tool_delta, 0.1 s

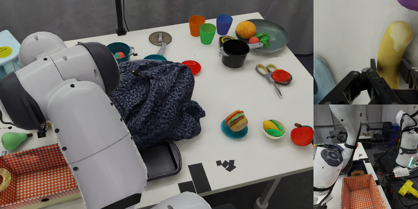R -420 941 754, -15 84 52, 20 54 -82, 42. Camera 965, 0 75 66, 100 0 0

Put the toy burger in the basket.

R502502496500500500499
